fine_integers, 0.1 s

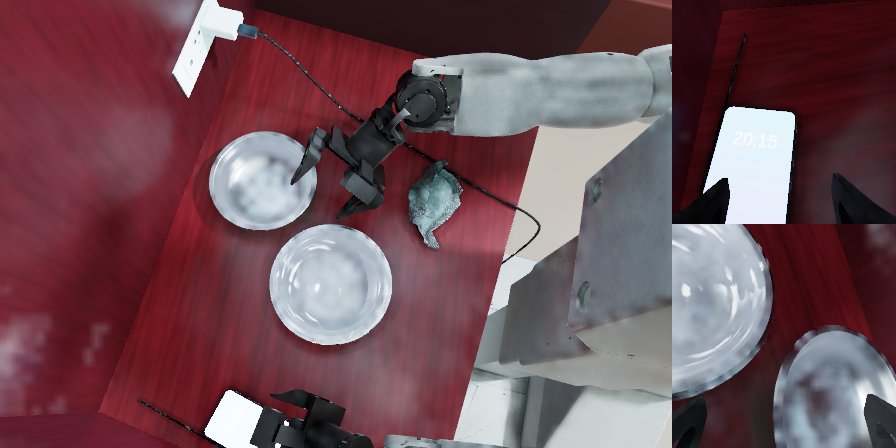R 459 -47 95, 51 61 -61, 84 -20 50, 89. L 433 279 75, 78 -7 -62, -9 -100 0, 59. Camera 355 227 835, 9 -30 -95, -96 -27 0
45879,-4744,9546,-19519,-19272,-13445,8912,43316,27937,7538,27929,-1231,13528,5892

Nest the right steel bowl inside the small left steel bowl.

45879,-4744,9546,-19519,-19272,-13445,8691,43295,27933,7537,27931,-1232,13533,5986
